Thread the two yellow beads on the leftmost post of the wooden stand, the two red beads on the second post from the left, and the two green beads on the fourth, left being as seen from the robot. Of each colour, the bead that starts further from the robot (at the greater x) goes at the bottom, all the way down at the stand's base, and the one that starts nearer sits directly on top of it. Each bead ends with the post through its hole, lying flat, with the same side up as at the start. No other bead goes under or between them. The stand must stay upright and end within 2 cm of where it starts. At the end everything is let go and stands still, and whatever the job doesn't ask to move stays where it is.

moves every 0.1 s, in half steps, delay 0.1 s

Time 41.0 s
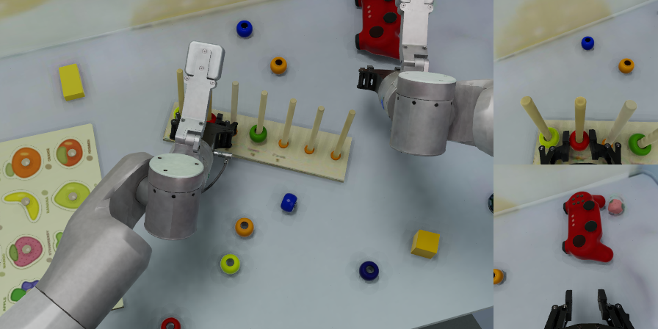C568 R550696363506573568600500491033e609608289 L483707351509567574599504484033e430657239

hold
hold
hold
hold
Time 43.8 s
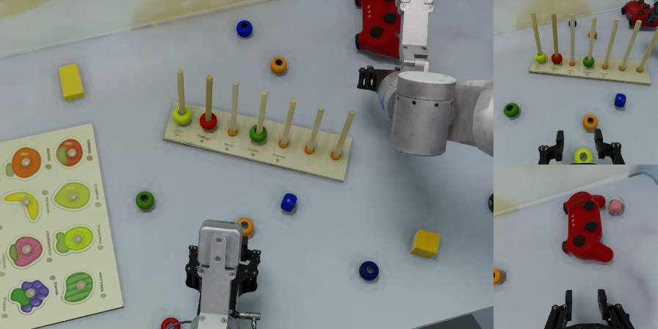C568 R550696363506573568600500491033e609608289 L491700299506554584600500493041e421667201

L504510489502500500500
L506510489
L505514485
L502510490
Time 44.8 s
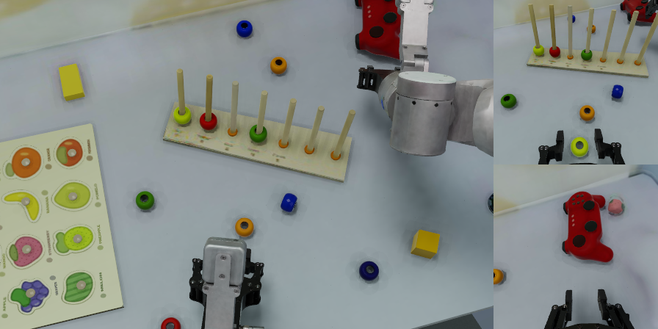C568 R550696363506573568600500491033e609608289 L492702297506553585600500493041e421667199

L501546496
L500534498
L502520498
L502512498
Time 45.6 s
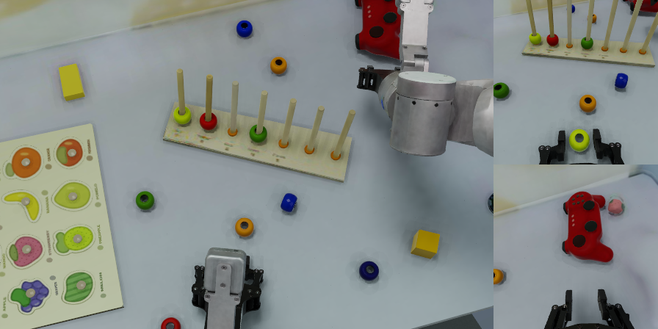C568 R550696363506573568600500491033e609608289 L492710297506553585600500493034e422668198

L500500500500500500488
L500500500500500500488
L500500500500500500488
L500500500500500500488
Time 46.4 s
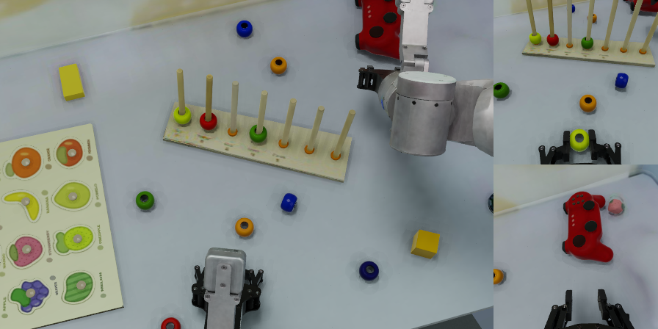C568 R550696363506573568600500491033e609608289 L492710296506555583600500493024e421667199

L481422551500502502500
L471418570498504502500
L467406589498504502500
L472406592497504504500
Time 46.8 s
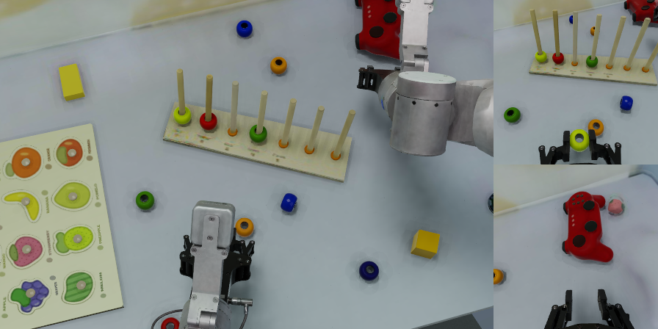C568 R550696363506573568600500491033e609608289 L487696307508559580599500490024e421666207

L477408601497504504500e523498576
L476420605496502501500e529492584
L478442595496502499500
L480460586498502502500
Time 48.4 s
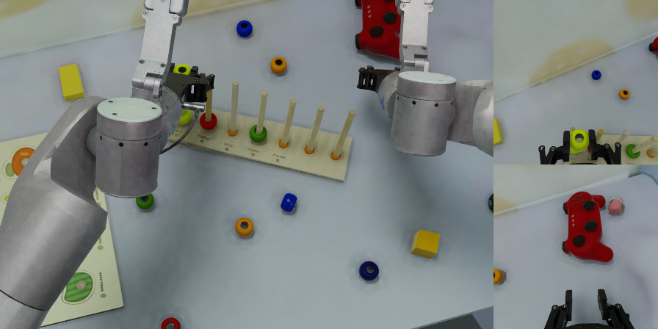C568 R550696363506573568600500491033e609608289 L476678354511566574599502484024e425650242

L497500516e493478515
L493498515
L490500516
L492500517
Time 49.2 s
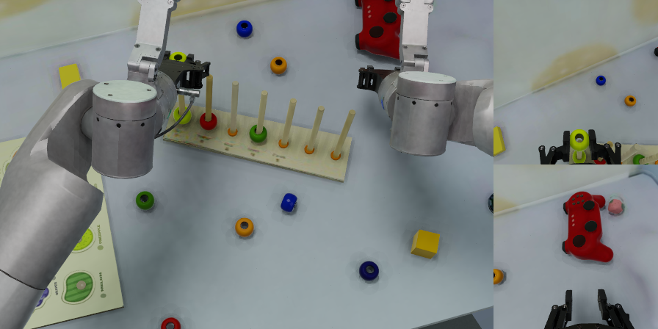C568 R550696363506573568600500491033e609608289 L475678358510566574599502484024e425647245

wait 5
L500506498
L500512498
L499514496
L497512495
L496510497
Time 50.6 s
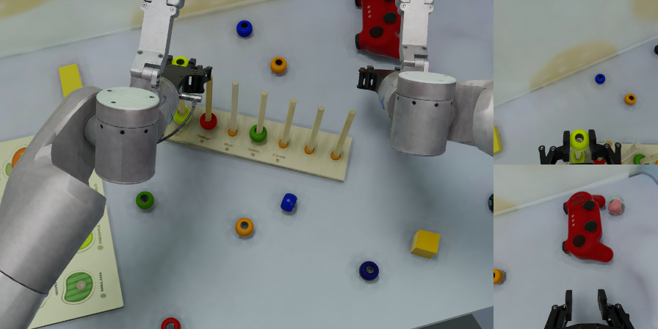C568 R550696363506573568600500491033e609608289 L475681358511566575599502484024e425648244

L495516497
L495518497
L495516497
L495516495
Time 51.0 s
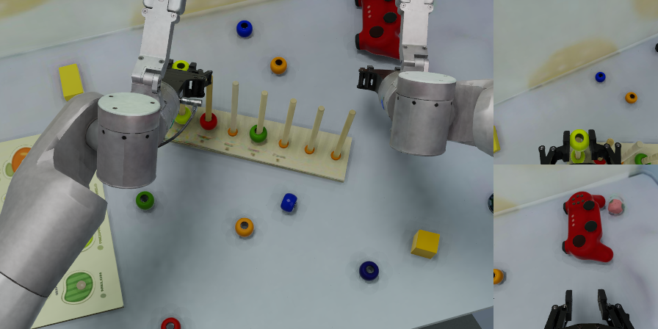C568 R550696363506573568600500491033e609608289 L475683358511566575599502484024e425648243

L495518495
L497516495
L496516497
L495516497
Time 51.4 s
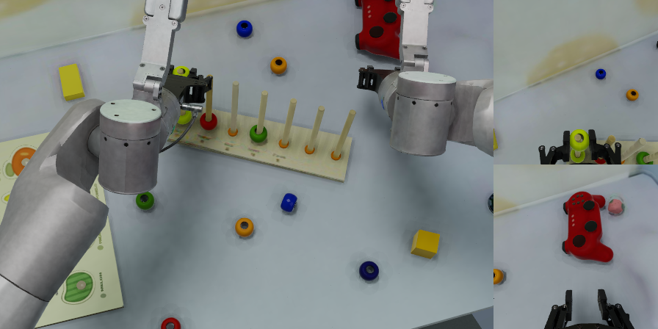C568 R550696363506573568600500491033e609608289 L475686357511566575599502484024e425649243

L495516497
L495516497
L495518497
L495516495
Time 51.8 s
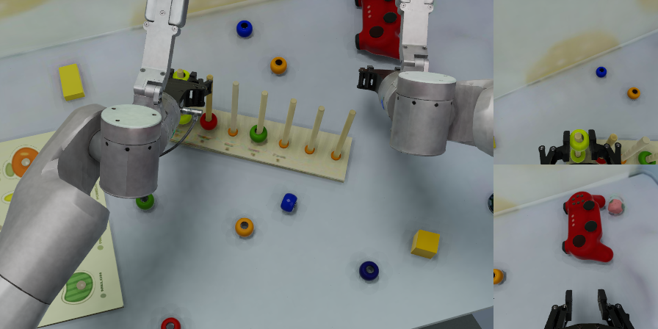C568 R550696363506573568600500491033e609608289 L475688357511566575599502484024e425650242

L495516495
L496516497
L496516497
L495516495
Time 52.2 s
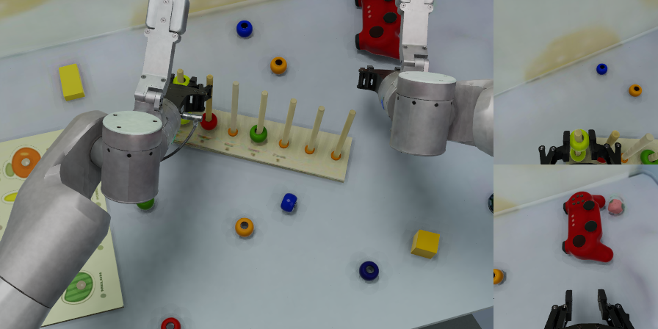C568 R550696363506573568600500491033e609608289 L475691357511566575599502484024e424650242

L497516495
L495516495
L495516497
L495518497
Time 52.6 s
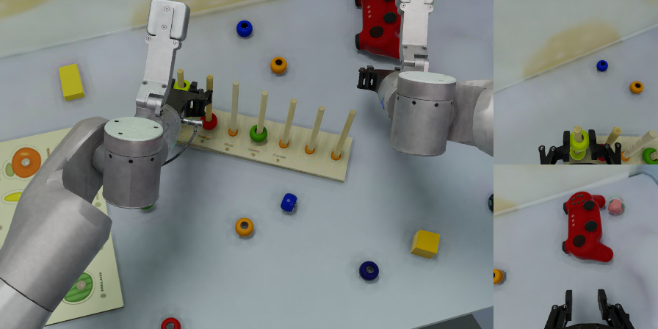C568 R550696363506573568600500491033e609608289 L475693356511566575599502484024e424651241

L495516497
L495516495
L495516495
L495516495
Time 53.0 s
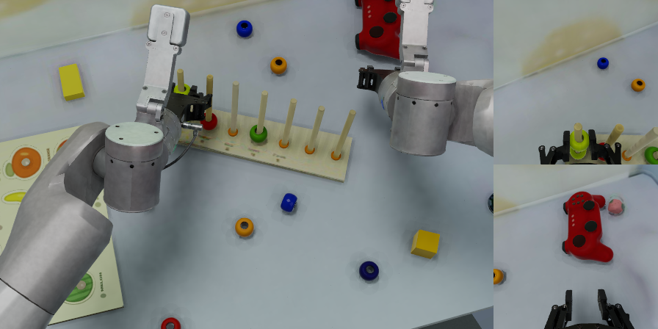C568 R550696363506573568600500491033e609608289 L475695356511566575599502484024e425651240

L495516497
L495518497
L495516497
L497516495
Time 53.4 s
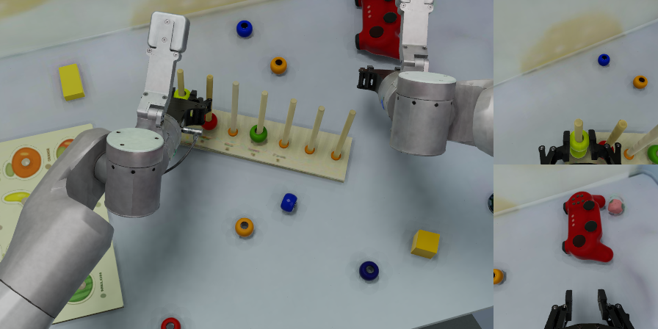C568 R550696363506573568600500491033e609608289 L474698355511566575599502484024e425652240

L496516497
L497516495
L497516495
L497516495
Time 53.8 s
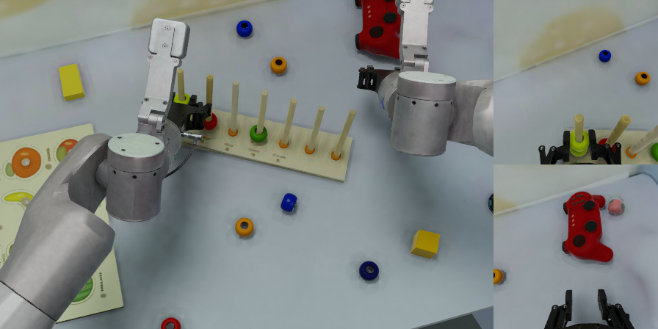C568 R550696363506573568600500491033e609608289 L474700355511566575599502484024e425653239

L497516495
L496510497498500500514
L496506499498500500508
L496502499498498500505
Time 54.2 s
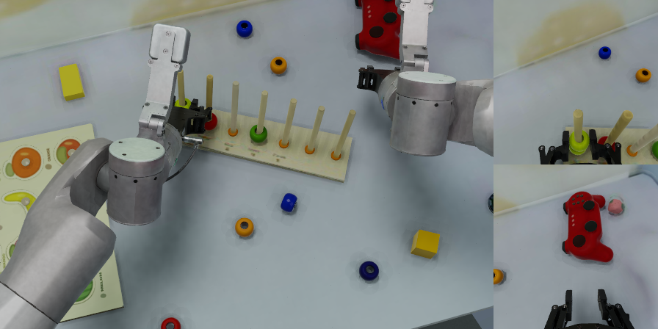C568 R550696363506573568600500491033e609608289 L474702355511566574599502484033e425653239

hold
hold
hold
hold
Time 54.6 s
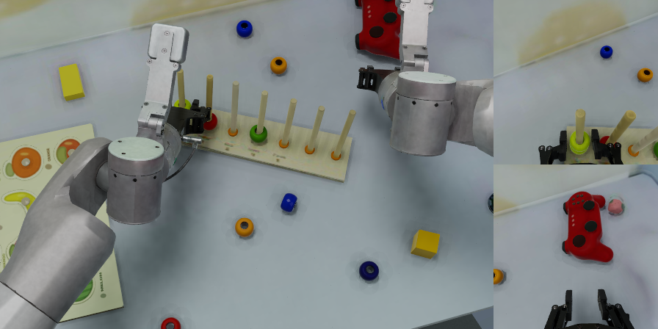C568 R550696363506573568600500491033e609608289 L474702354510566574599502485033e424653238

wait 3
L499490475
L498480453
L497482436502502500509
L499488428502502500509
L500494433500500500507
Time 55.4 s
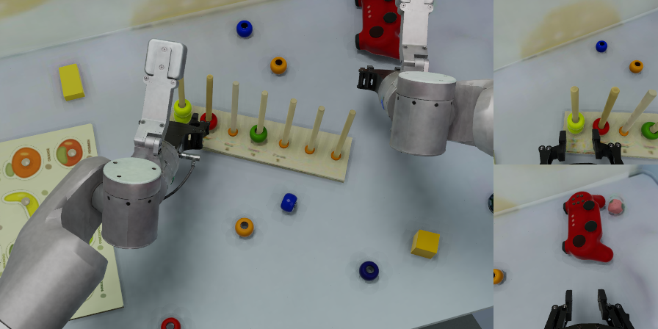C568 R550696363506573568600500491033e609608289 L474699343511566574599502484039e420655232

L500494433502492500500
L501494429506484499500
L508498424507482497500
L506500424507482497500
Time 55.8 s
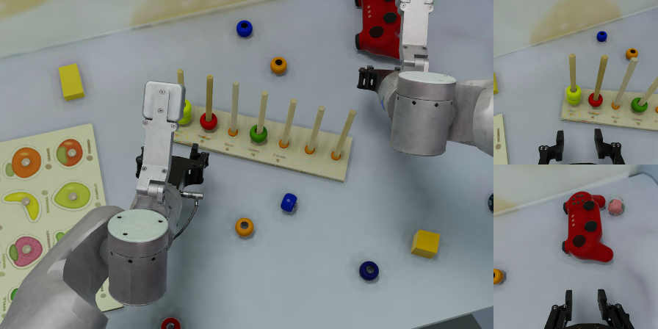C568 R550696363506573568600500491033e609608289 L474697330503563577600503494041e418659222

L504498423509482498500
L504498423508482500500e513532437
L504504421508488500500e508526434
L504506421509492496500
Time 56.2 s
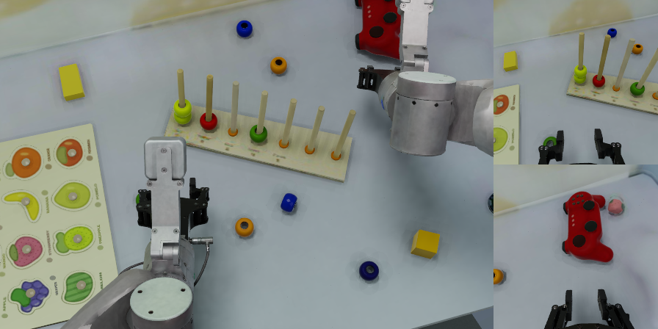C568 R550696363506573568600500491033e609608289 L474695316493557582600502506041e418663211

L496508422509492498500
L498510422508496500500
L500512420508502500500
L498512420506504499500e479482426
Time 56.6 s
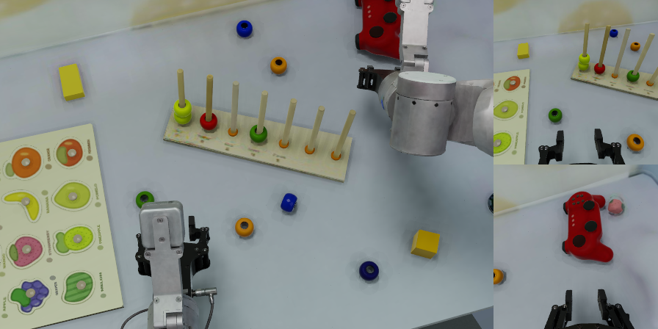C568 R550696363506573568600500491033e609608289 L473696301491550586599501510041e416663198

L498514420504504499500e481478426
L496516422
L496516430500504500500
L498510451
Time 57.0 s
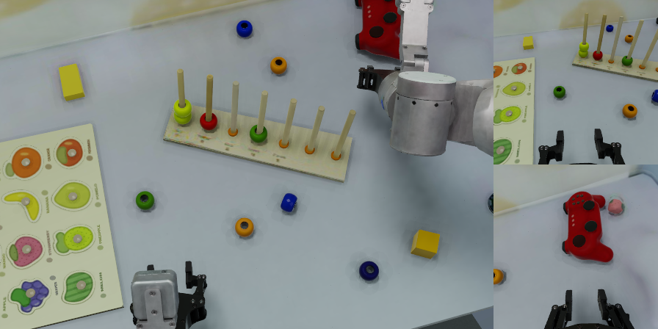C568 R550696363506573568600500491033e609608289 L472697287493547588600500508041e412659187

L498512461
L499512467e498490469
L498516469e501492467
L498514473
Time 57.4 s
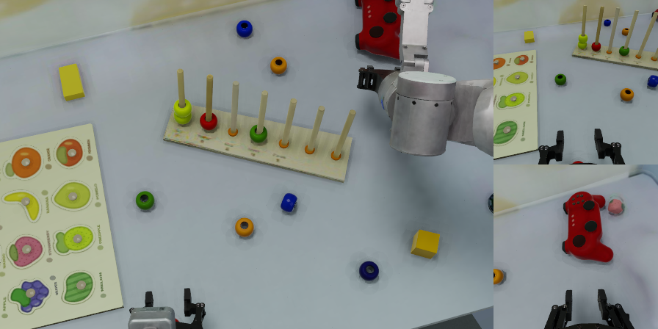C568 R550696363506573568600500491033e609608289 L472699281494547588600500507041e410656182

L496510479
L497508483
L499506484
L499506484
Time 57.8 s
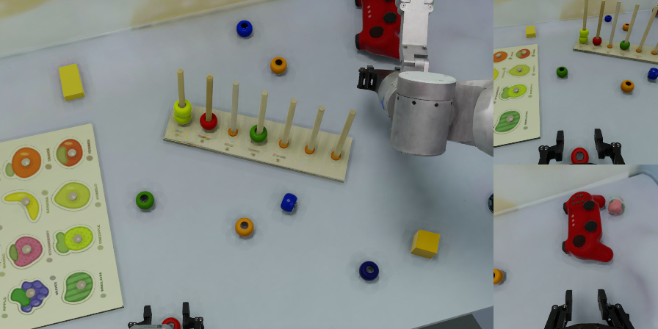C568 R550696363506573568600500491033e609608289 L472701277494548588600500507041e410655179

L499508484
L499506487e504496482
L499504494e505498485
L498502498
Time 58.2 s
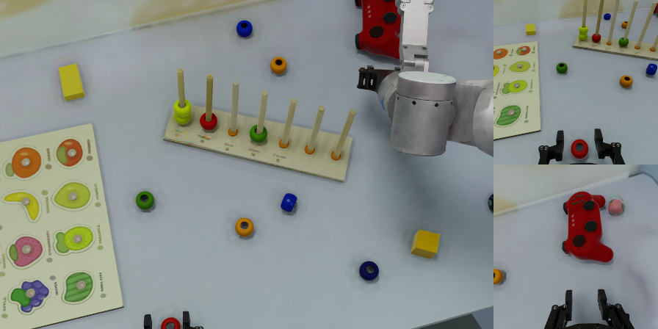C568 R550696363506573568600500491033e609608289 L472702275494548588600500507041e410654177

hold
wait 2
L502522500
L504544503
L502546500
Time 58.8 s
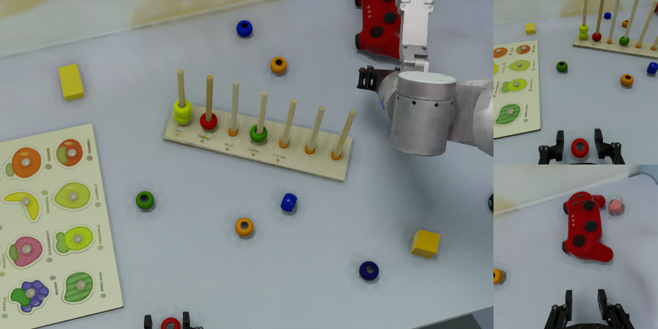C568 R550696363506573568600500491033e609608289 L472706275494547588600500507041e411655177

L500534498
L500518500
L500512500
L502506500502500498494
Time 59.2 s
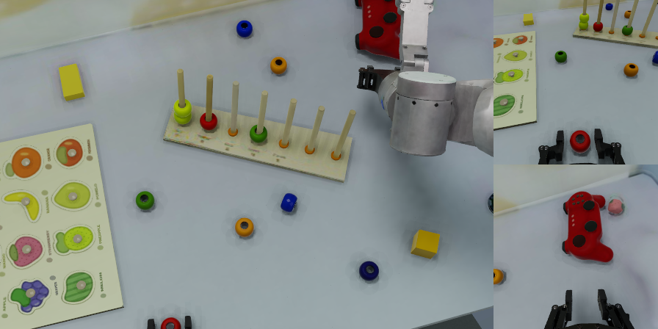C568 R550696363506573568600500491033e609608289 L472710275494548588600500507041e412656177

L502502500502500500494
L500502498500500500488
L500502498500500500488
L500502498500500500488
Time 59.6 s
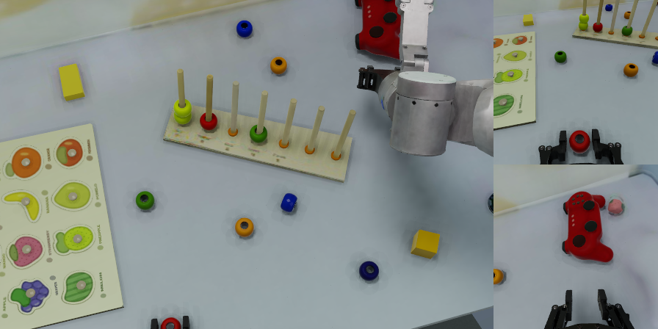C568 R550696363506573568600500491033e609608289 L472710276494547588600500507029e412656177

L500502498500500500488
L500502498498500500488
L500502498498500500494
L500502498500500500494
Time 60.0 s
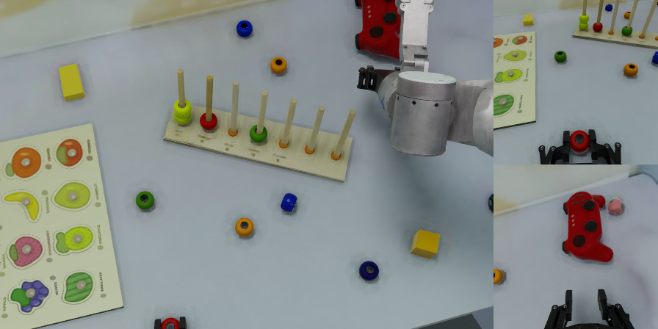C568 R550696363506573568600500491033e609608289 L472710275494547588600500507025e412657177

L501482515500500500494
L504462528500500500504
L510444559500502500500
L514442579498504500500
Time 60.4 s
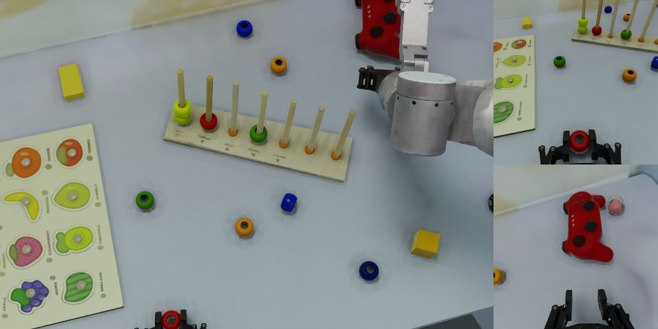C568 R550696363506573568600500491033e609608289 L473706280494550587600501506025e413658180

L513442584500504500500
L514448579502504500500e524532540
L512456570500504500500e526530540
L510460568498504500500
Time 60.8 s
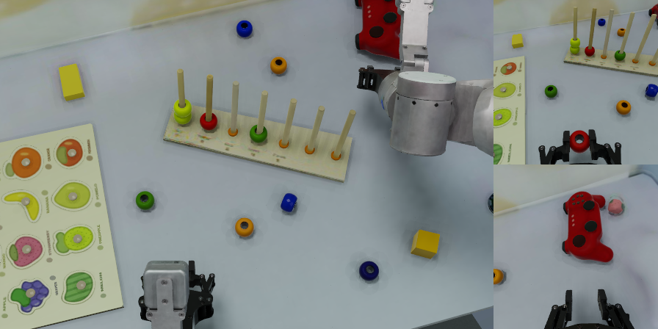C568 R550696363506573568600500491033e609608289 L476697294497551586600501503025e417663189

L509460571498504502500
L510460570500504502500
L512450580500506502500
L514444591496506501500
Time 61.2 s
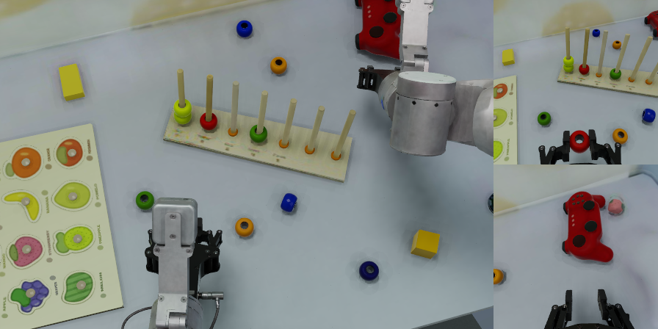C568 R550696363506573568600500491033e609608289 L479691307500555584600502498025e422667200

L512442590498506502500
L509448582500504502500
L508458569498504502500e531502566
L508464571498504502500
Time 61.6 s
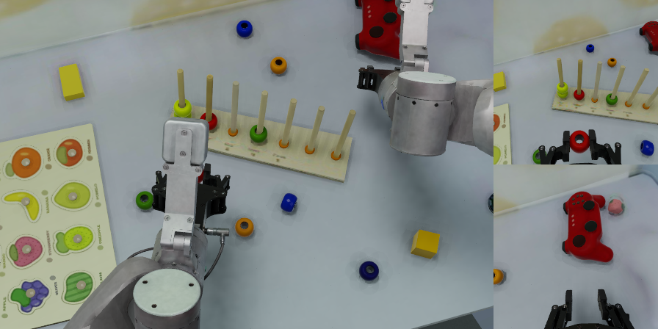C568 R550696363506573568600500491033e609608289 L481682323503557582600504494025e428668215

L509472573498504502500
L509478573498504502500
L509482575
L507486575498504502500
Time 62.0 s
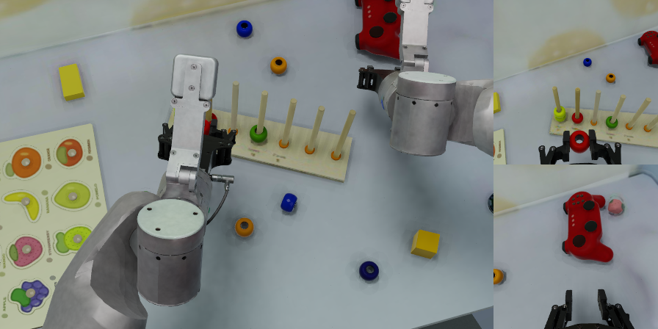C568 R550696363506573568600500491033e609608289 L483678337505559580600504491025e432666228

L508490567e501462562
L505492546e494466546
L502496537500502502500
L503502533
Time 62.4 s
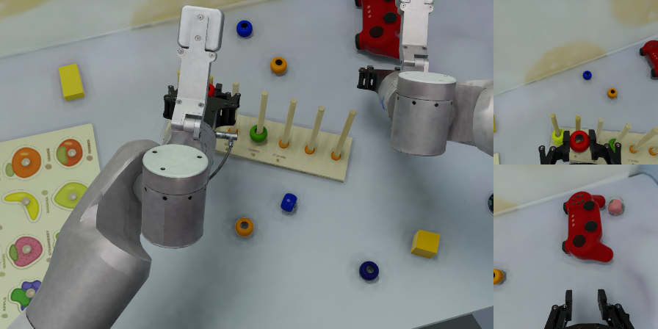C568 R550696363506573568600500491033e609608289 L485677347506560579599504489025e433661237

L503502533
L504502528498502502500
L504502521
L502500519
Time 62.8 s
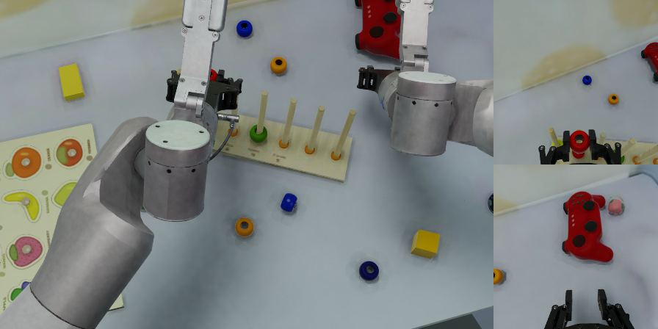C568 R550696363506573568600500491033e609608289 L485677352507561579599505488025e434658241

L503502517e495482515
L503500517e493482515
L499500516
L497502514
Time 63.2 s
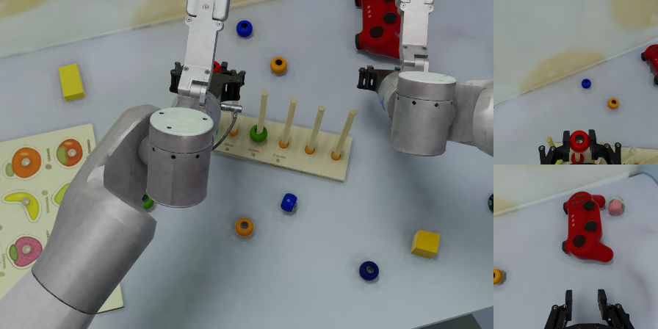C568 R550696363506573568600500491033e609608289 L486678355507562579599505487025e434655243

L501500506
hold
hold
hold
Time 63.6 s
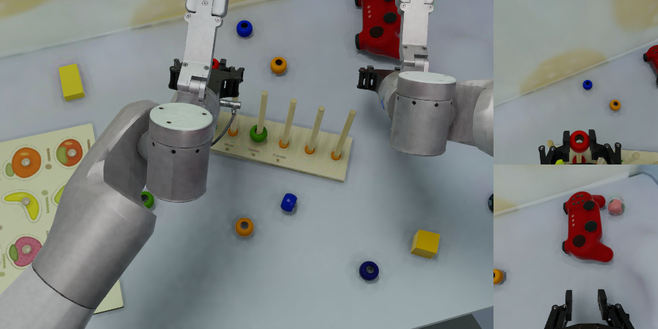C568 R550696363506573568600500491033e609608289 L486678356507562579599505488025e434655244

L500506502
L500512502
L498514500
L498512500
L496512499
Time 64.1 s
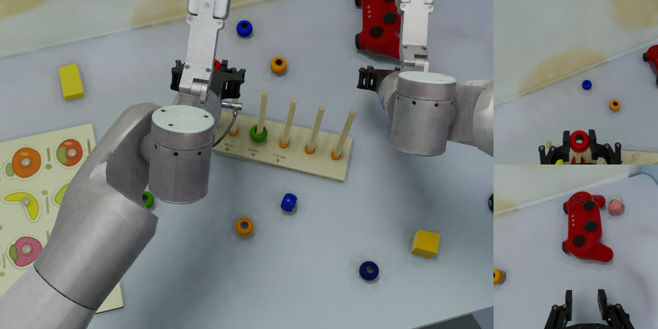C568 R550696363506573568600500491033e609608289 L486679356507561579599505487025e434655244

L496510499
L496510499
L494512499
L495514497
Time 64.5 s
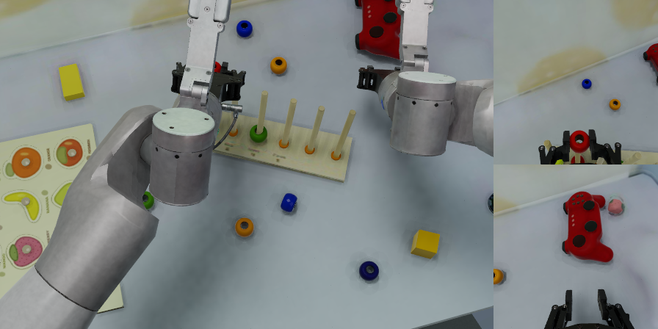C568 R550696363506573568600500491033e609608289 L486680356507561579599505487025e434655243

L495518497
L496518497
L495518497
L495518497
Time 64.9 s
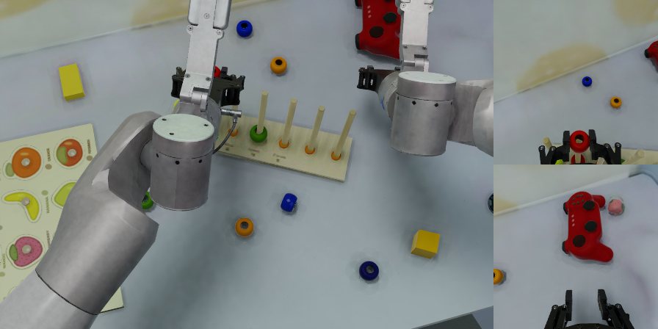C568 R550696363506573568600500491033e609608289 L486683356507561579599505487025e434656243

L495518497
L495516497
L495516497
L495518497
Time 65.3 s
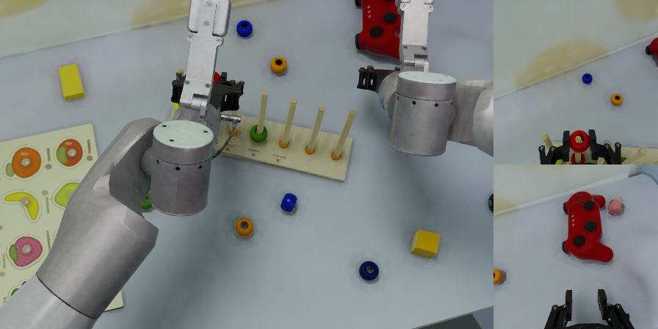C568 R550696363506573568600500491033e609608289 L486685355507561579599505487025e433657242

L496516497
L496516497
L496516497
L495518497
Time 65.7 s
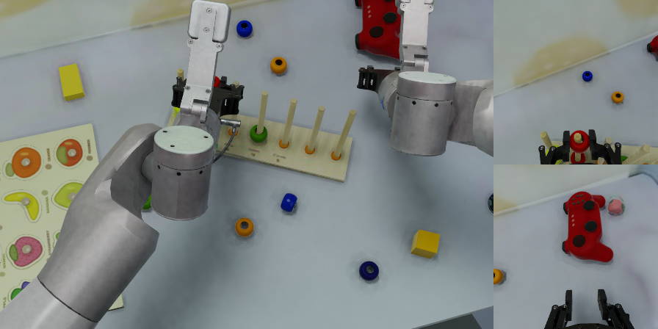C568 R550696363506573568600500491033e609608289 L486688355507561579599505487025e433657241

L495518497
L495518497
L495516497
L495516497
